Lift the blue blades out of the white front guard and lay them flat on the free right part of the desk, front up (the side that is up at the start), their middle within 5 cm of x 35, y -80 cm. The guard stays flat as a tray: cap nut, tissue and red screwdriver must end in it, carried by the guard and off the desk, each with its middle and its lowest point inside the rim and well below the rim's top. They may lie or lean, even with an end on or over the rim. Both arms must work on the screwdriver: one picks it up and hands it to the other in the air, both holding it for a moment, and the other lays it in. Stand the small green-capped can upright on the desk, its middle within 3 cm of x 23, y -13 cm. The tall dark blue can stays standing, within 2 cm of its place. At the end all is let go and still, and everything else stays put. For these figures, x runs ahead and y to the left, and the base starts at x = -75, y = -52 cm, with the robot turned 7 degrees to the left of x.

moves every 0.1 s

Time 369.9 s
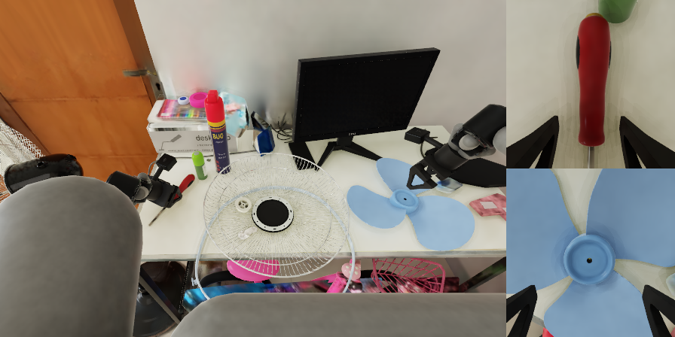C546 R612628367487597520583500556089e613555277 L434653378526582550589500454051e432583271

L507505507
L506502505
L504499504
L503498503
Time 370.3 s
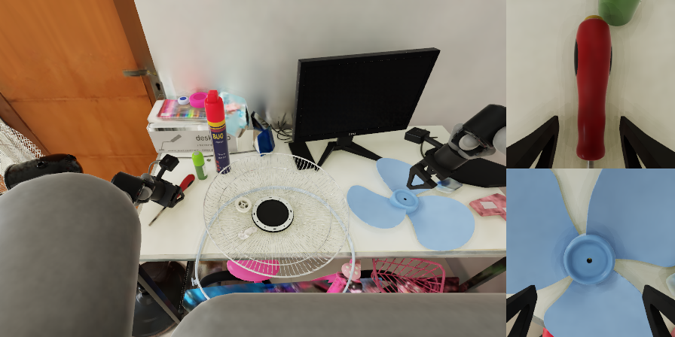C546 R612628367487597520583500556089e613555277 L435655379526582551589500454051e434584273

L503498502
L504499501
L504499501
L503499501
L501498501
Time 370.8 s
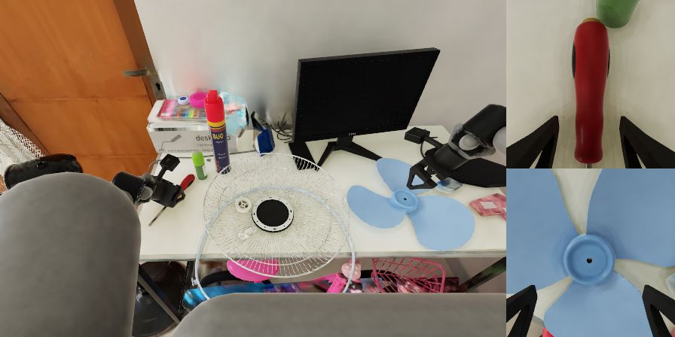C546 R612628367487597520583500556089e613555277 L436654379527582551589500454051e434584273

L501498501
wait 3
L500499500500501500460
L500499500500501500460
L499499500500500500462
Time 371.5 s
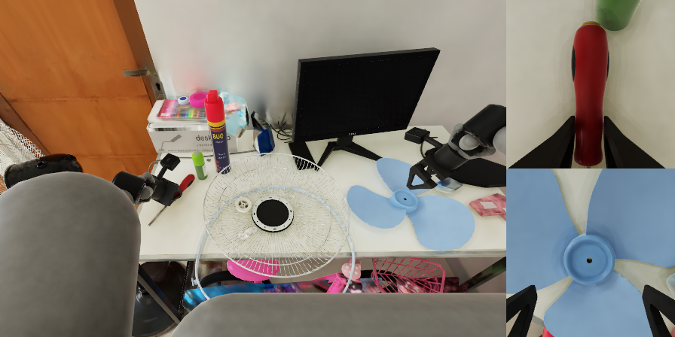C546 R612628367487597520583500556089e613555277 L436654380527582551588500453024e434584273

L499499499500500500477
L499499499500500500477
L499499500500500500477
R495498500501501503471 L500494498
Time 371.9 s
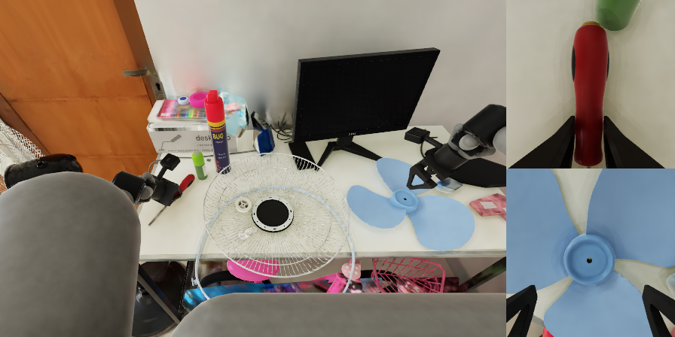C546 R612627368486597521583500556083e614556276 L436654380527582551588500453023e434584273

R491497500501502505471 L499488494
R482495500503505511484 L499472489
R475498497504508517500 L492462484
R466499495504509521500 L498457481500500497490
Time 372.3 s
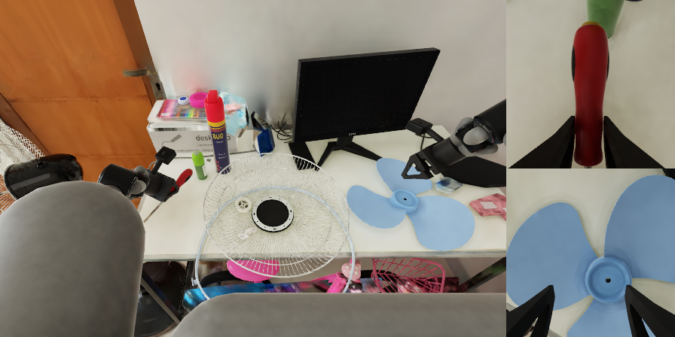C546 R604622370470591529586512550059e614560273 L436642376528581552588499453023e429583267

R462500495504510523500 L508458480500500494490
R457499496505510526500 L523462484501500489490
R456500495505510526500 L534470486501500484490
R455500495504510524500 L547477491502499479490
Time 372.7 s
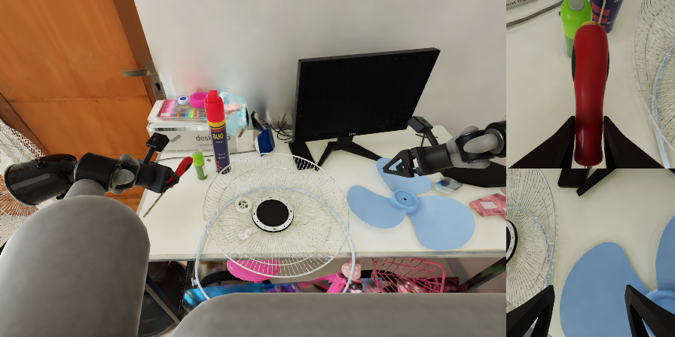C546 R588619370447573543584537540059e609574267 L444627371540574554588487454023e428584261

R452498496504509523500 L557479496503499476490
R449494498505508521500 L562480499504499473490
R447492498504507519500 L562480500504498473490
R441490498503506517500 L560480500504498474490
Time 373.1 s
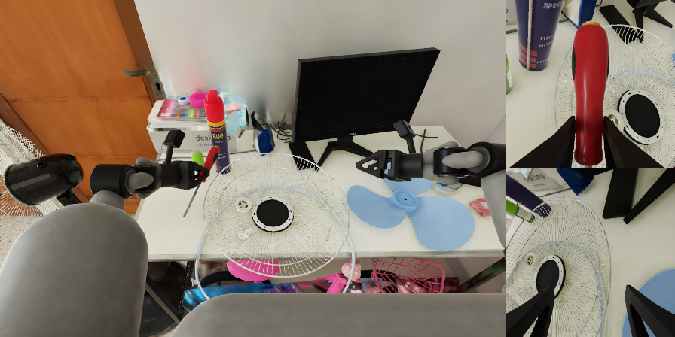C546 R568616370435554554575557535059e595591263 L469619371563552558578458453023e440594258

R440488499503506514500 L562478500504498473490
R438486499503505512500 L555480501504498476490
R436486499502504511500e454520497 L551482500504499478490
R433486499502503512500e455516496 L533486501503499485490
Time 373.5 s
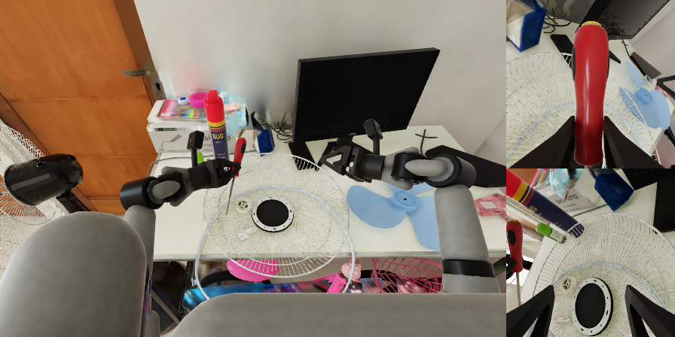C546 R543610370431541559567566533059e576601262 L490614370575528560562437452023e454602257

R437486500502504511500 L520489501502499490490
R439485501502505511500 L508493501502499495490
R439485501502505510500 L503495501
R447487501502505509500 L501497500
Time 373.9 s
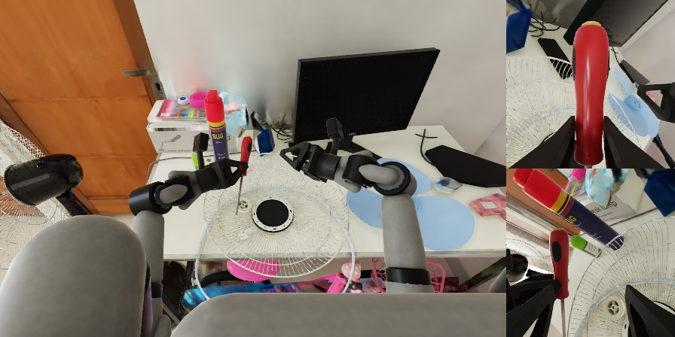C546 R517604370428529564559574532059e559605261 L493613370576523561558434452023e457603256

R454488501502505508500 L501496500
R470493501501504505500 L501496501
R480497500500503504500 L501496501
R494502502 L500497500
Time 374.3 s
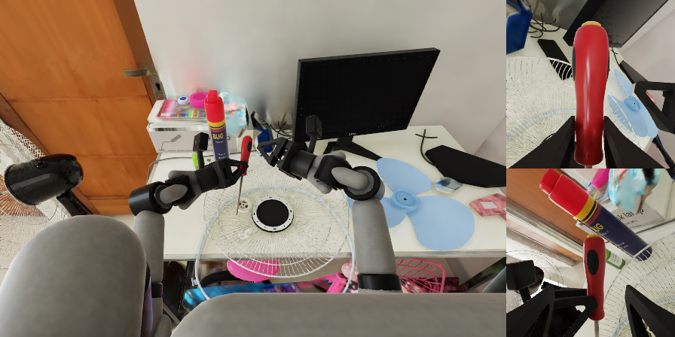C546 R505600370429522567554577533059e551605259 L493612370576522561558434452023e457603256

R498505500 L500498500
R499504500 L500497500
R500503500 L500498500
R500503500
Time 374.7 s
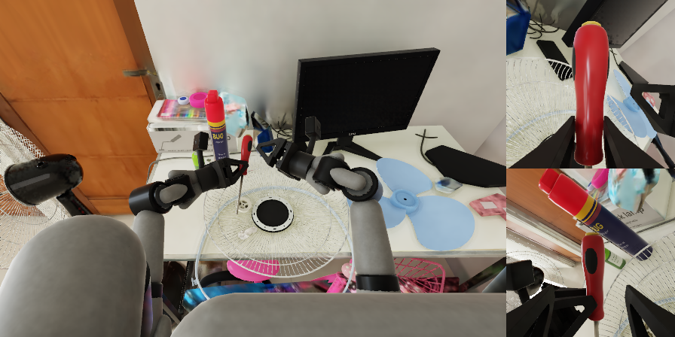C546 R505600370429522567554578532059e550605259 L493612370576522561558434452023e457603256

R500503500
R499503500
hold
hold
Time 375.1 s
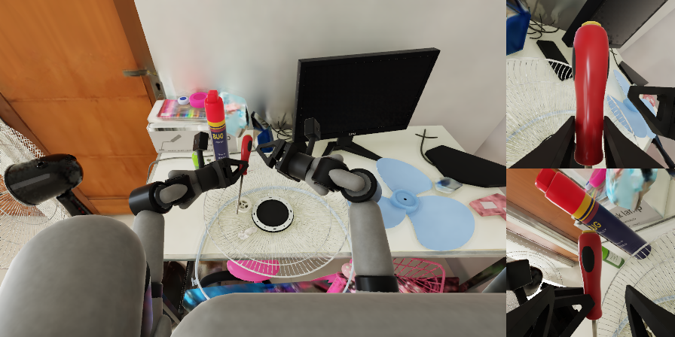C546 R505601370430522568555578531059e550605259 L493612370576522561558434452023e457603256

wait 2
R497500503
R494501506
R487502513
R482502519
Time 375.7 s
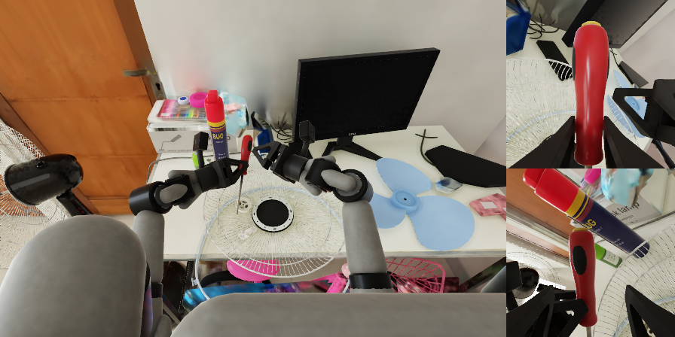C546 R502605373430524568555578529059e549605260 L493612370576522561558434452023e457603256

R480499521
R482497520
R485497516
R487496514
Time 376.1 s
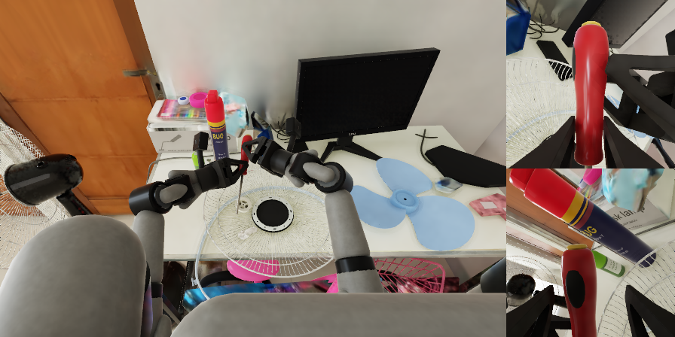C546 R495607380430524568555578529059e547603266 L493612370576522561558434452023e457603256

R491495509e492495509
R494495506e493496506
R496494503
R498498501
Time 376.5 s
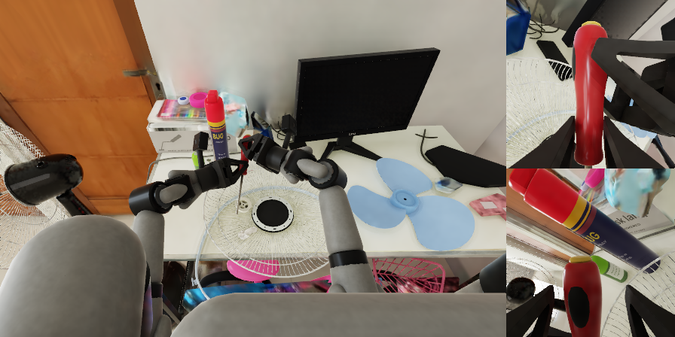C546 R493606382431523568555578530059e545602268 L493612370576522561558434452023e457603256

R499497500500499500460
R499497500500499500460
R500496501501499500460
R501498501500500500472
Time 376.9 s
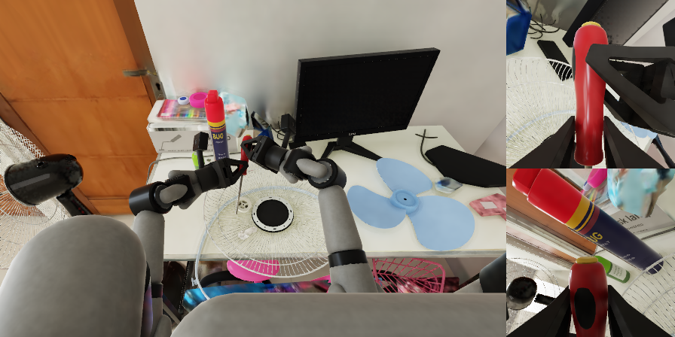C546 R493606382430522568554578530028e545602268 L493612370576522562558434452023e457603256

R501497501500500500472
R500498500500499500472
R500498500
hold
hold
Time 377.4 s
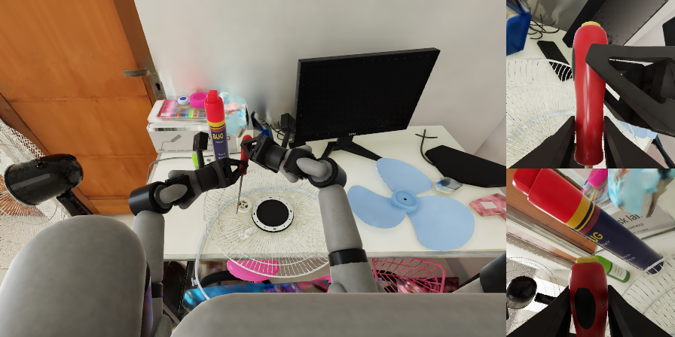C546 R492606382430523567555578531028e545601269 L493612370576522562558434452023e457603256

hold
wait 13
L500499500500500500533
L500499500500500501533
L500499500500500500528
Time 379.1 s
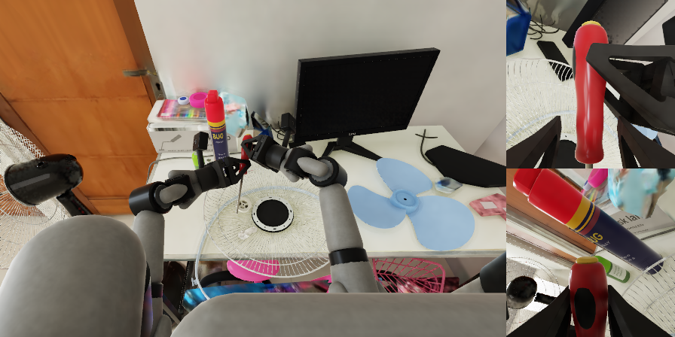C546 R493605382430523567555578531028e545601269 L493612370576522562558434452050e457603256

L501498500500500500508
hold
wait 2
L495498496
L490497492
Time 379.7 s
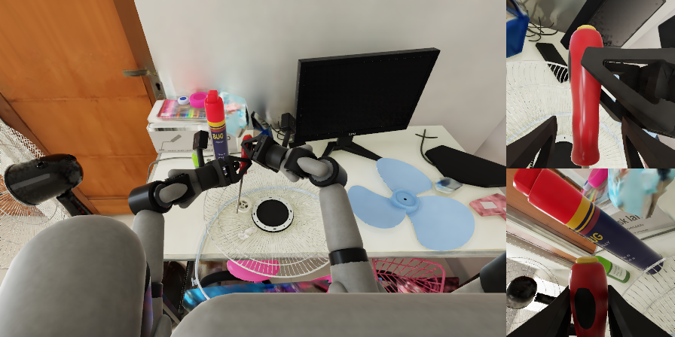C546 R493605382430523567555578531028e545601269 L492610370575521562558435451054e457603255

R502502500500499497490 L476495487500500502500
R504504500499498494490 L466498481500501503500
R511509500498496487490 L458503492503504510508
R517514501497494482490 L455509504505506516508
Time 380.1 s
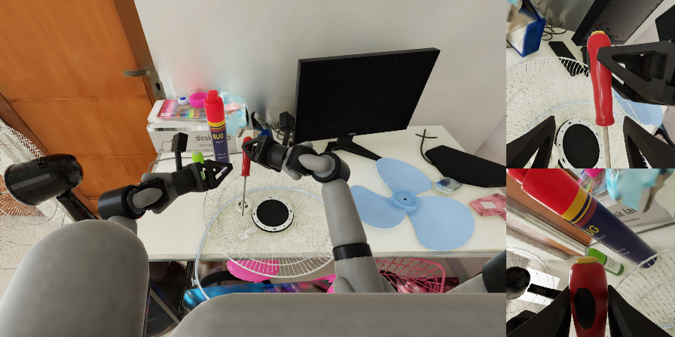C546 R494608381429531563560573533028e548600272 L479611366575526561562441448059e449600252

R525518503496493477490 L447515521507507523505
R526520503495491474490 L446513532509508526500
R528520503496491472490 L447513536509508527500
R529519503496491472490 L447514535509508527500
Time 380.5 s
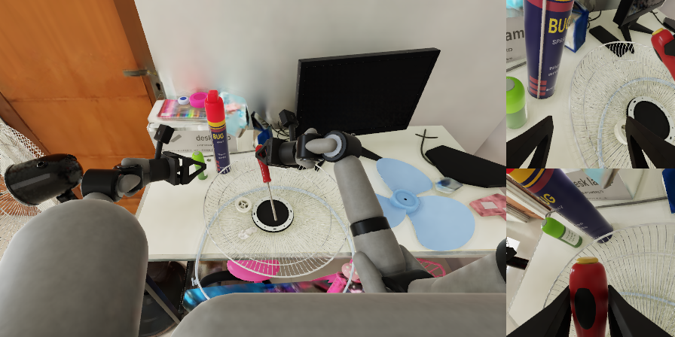C546 R504616382437558551577551537028e558595281 L458618378568545558572473436061e434589262

R529520502496491472490 L451513531508507524500
R527519502495490473490 L457509528507507521500
R528518503496490473490 L471504519505505514500
R529517503496490473490 L481501512503503509500
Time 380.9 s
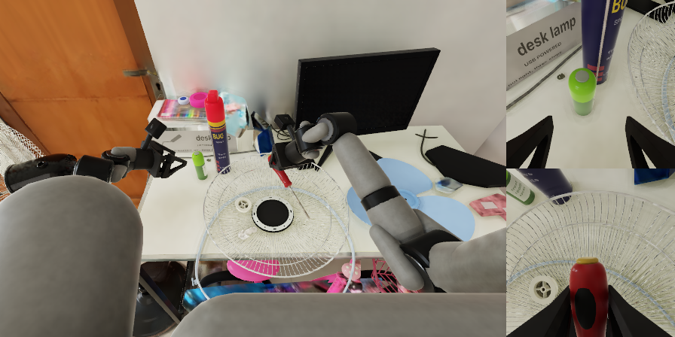C546 R514625381457582538585524546028e566585291 L443622388559556558571498429061e430581271

R526519503496491475490 L492500505501502504500
R526520504497492477490 L497501501
R521525503498494483490
R515529503499496488490
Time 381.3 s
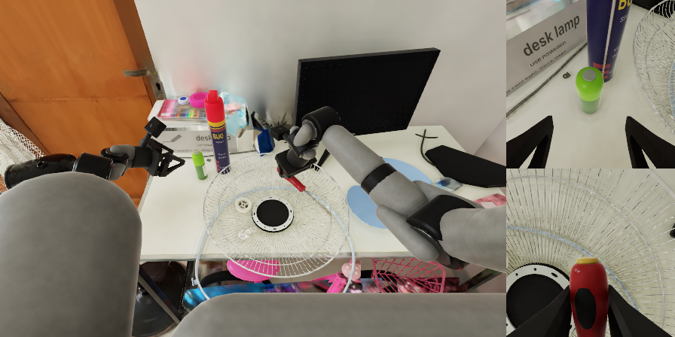C546 R522636381477593529584504555028e568576299 L442622389559557558570500429061e430580272

R510532503500499493490
R504531502500500497490
R498521501
R497517499
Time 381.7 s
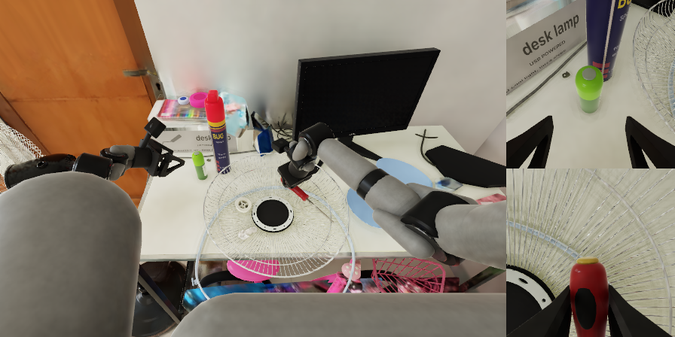C546 R524646382481594528584500555028e566575299 L442623389559557557570500428061e430580273

R498509501
R499507499
R499502500
hold
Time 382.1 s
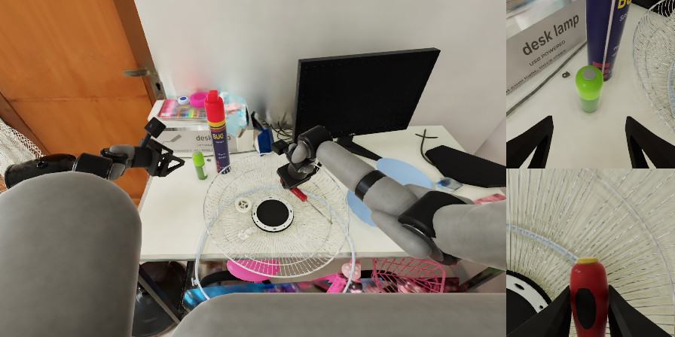C546 R524648382481594529584500555028e566575300 L442623389559557557570500428061e430580273

hold
hold
R499501500500499499525 L503503502500498500500
R499501500500500499525 L505507504500496500500
R499500500500500500522 L511517508500491500500
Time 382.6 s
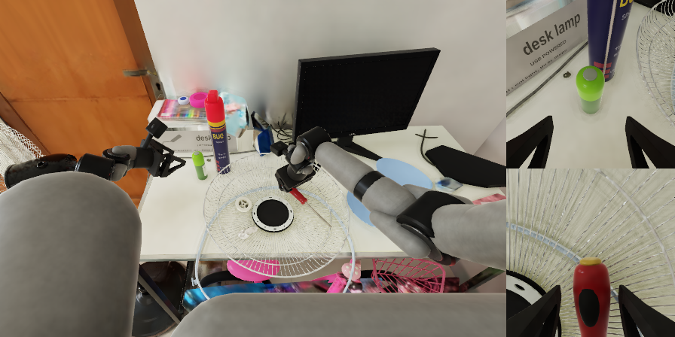C546 R524649382481594528583500555050e565575300 L442624390557557559572501430061e431581273

L517524513500488500500
R503491500 L521525515500489499500
R504484498 L519525516499491499500
R509469492503500502500 L514519516499494499500
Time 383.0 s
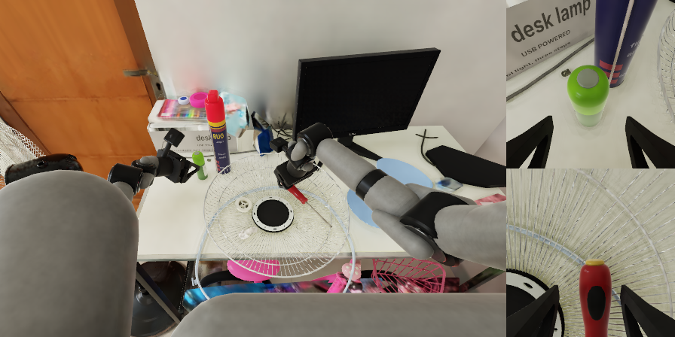C546 R523643382480593531583500556051e568576298 L450636394549558565580499440061e438585276

R515459488506500504500 L513509518
R523459484510501506500 L508503517
R530463482512502508500 L506502514
R524478482508501506500 L505502509
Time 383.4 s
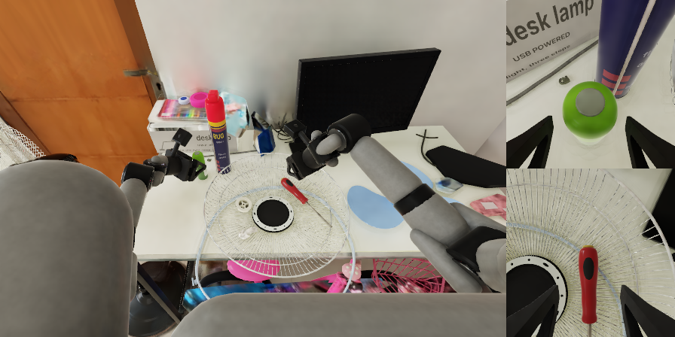C546 R530625377471584545583499556051e582582288 L453639400549558565581499441061e443584282

R517489487504500503500 L504501506
R507496493 L501499504
R502496498 L500499502
L499499501
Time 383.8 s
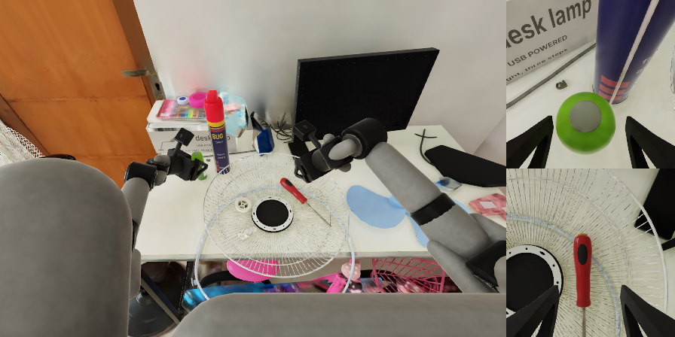C546 R533624375470583546583499556051e586583284 L454640400549558565581499441061e444584284

L499499501
hold
hold
hold
hold
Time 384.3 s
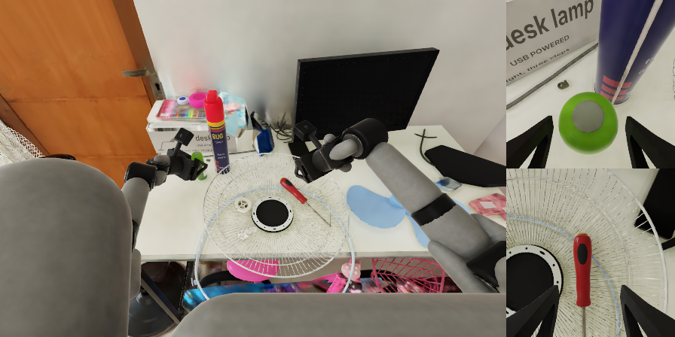C546 R533624375469583546583499556051e586583284 L453640401548558566581499442061e444584284

hold
L500499501500500500460
L500499501500500500460
L500499500500500500460
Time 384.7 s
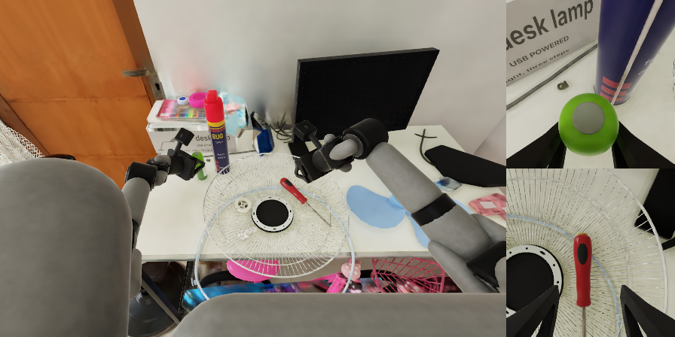C546 R533624375469583546583500556051e586583284 L454640401548558566581499442035e444584284

L499499500500500500466
L499499500500500500466
L499499500500500500466
L498496498
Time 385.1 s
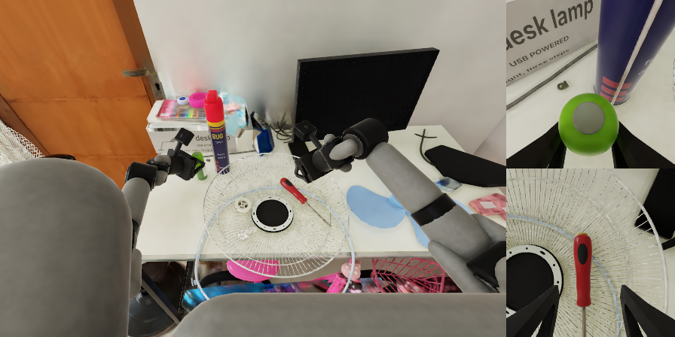C546 R533624375469583546583500556051e586583284 L454640401548558566581499442035e444584283

L497493496
L495486490
L491483484
L488486470
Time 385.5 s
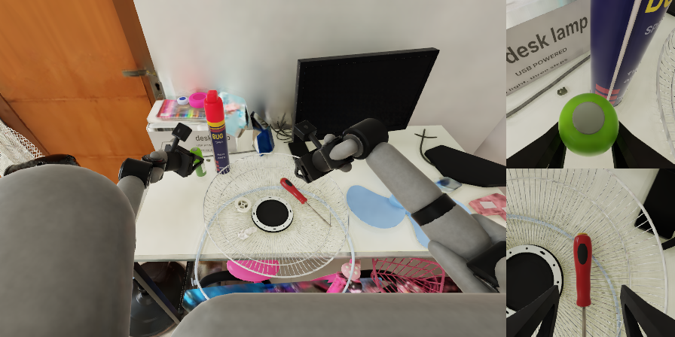C546 R533624375469583546583500556051e586583284 L454632397549556567580500441035e440586277

L486490458
L487498446
L488504438
L491507435
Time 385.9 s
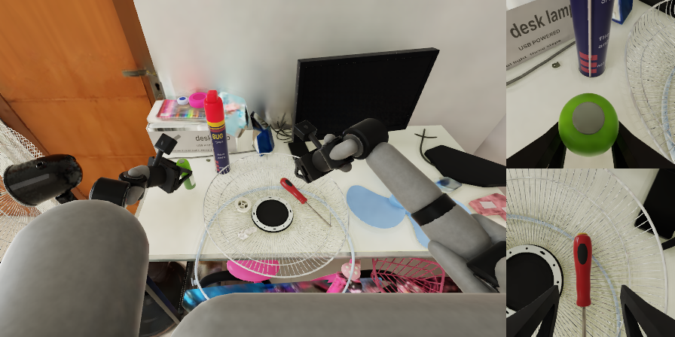C546 R533624375469583546583500556051e586583284 L448629378549555568581501441035e433589257

L492508435
L495510444
L497514453
L501517472
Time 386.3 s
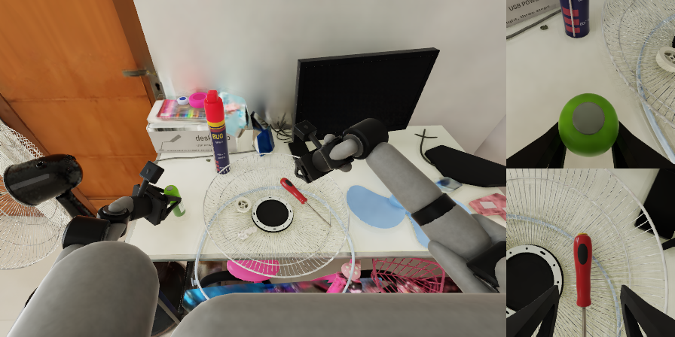C546 R533624375469583546583500556051e586583284 L444633358547558567582500443035e431591238

L503516487
L503512497
L500510499
L500506499
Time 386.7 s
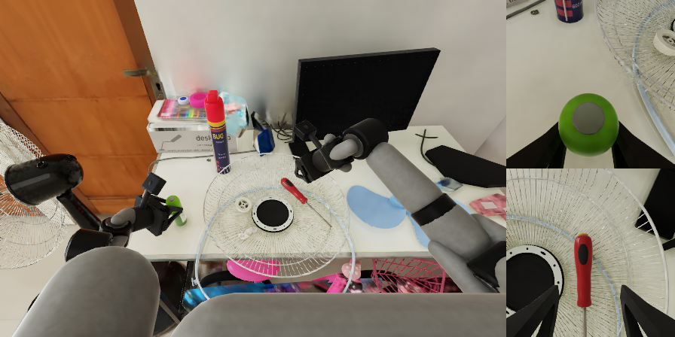C546 R533624375469583546583500556051e586583284 L445639355548558566581499442035e432591236

L501502500
hold
hold
L501497501
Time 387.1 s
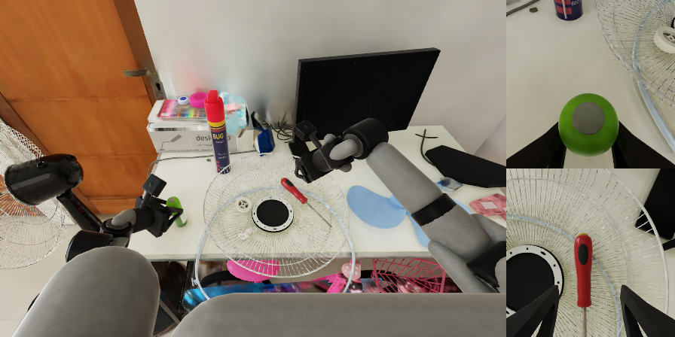C546 R533624375469583546583500556051e586583284 L445639355548558566581499442035e432591236

L501497501
L501498501
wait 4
L500499500500500500534
L500498500500500500534
L500499500500500500531
L500499500500500500510
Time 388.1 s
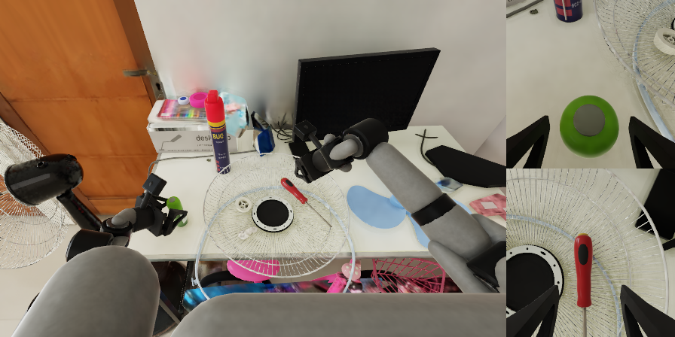C546 R533624375469583546583500556051e586583284 L445639355548558566581500441067e432591236

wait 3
L499498498
L497496496
L494490491
L493485486
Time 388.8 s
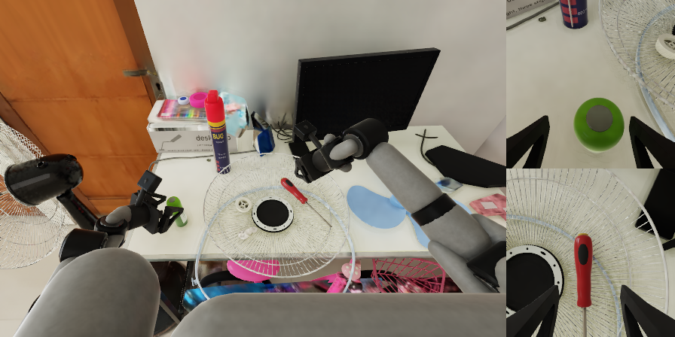C546 R533624375469583546583500556051e586583284 L442635355547556568581502442067e432591235

L493480481497501501500
L491476479495501502500
L494470483495501502500
L496471485494501502500
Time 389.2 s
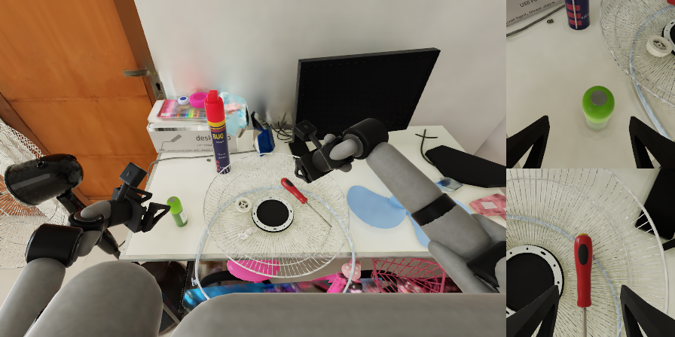C546 R533624375469583546583500556051e586583284 L438623349545561565582502442067e430588229

L499480488495501501500
L500488492497501501500
L502497494
L503501496
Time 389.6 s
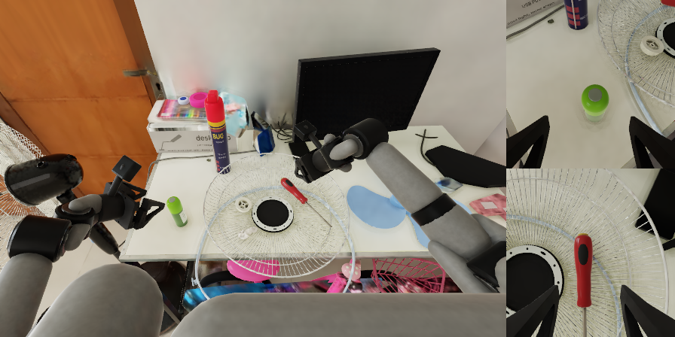C546 R533624375469583546583500556051e586583284 L437619347544563564581502442067e429587228

L502501497
L502501497
L502501497
L502501497
L502500498
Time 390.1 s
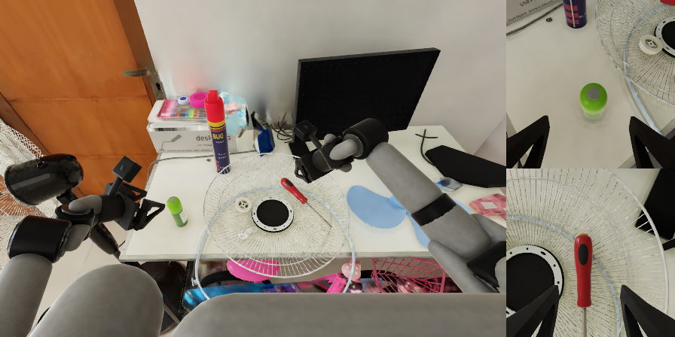C546 R533624375469583546583500556051e586583284 L437619346545564563581501442067e429587228

hold
hold
hold
hold
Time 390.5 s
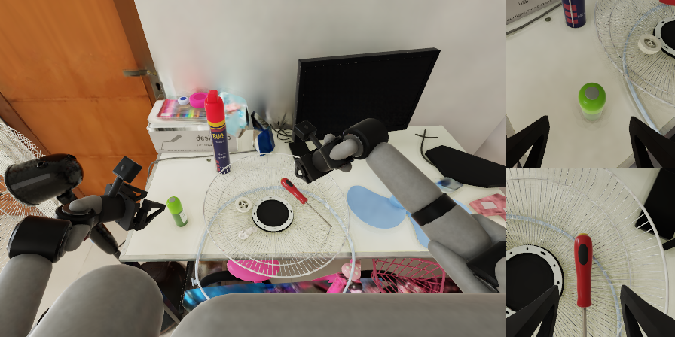C546 R533624375469583546583500556051e586583284 L437619346545564563581501441067e429587228

hold
hold
hold
hold
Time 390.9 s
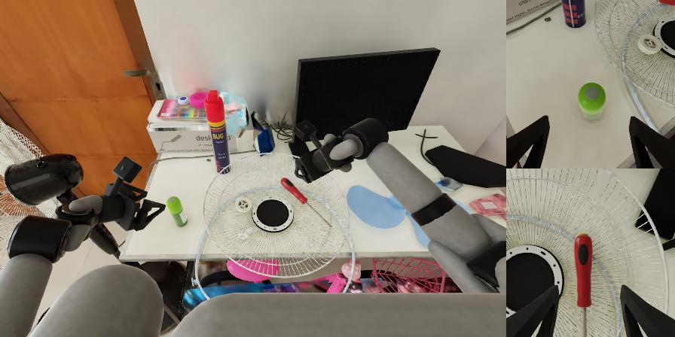C546 R533624375469583546583500556051e586583284 L437619346545564563581501441067e429587228

hold
hold
hold
hold
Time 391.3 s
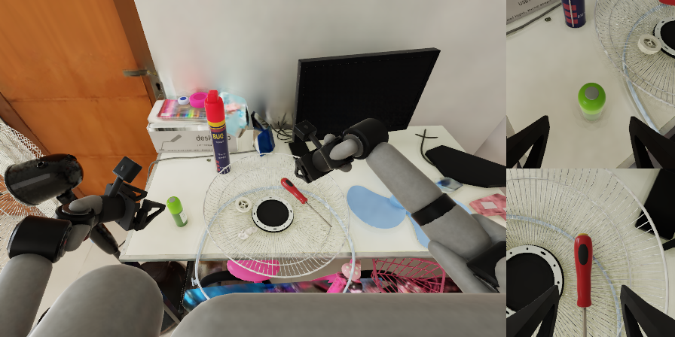C546 R533624375469583546583500556051e586583284 L437619346545564563581501441067e429587228

done
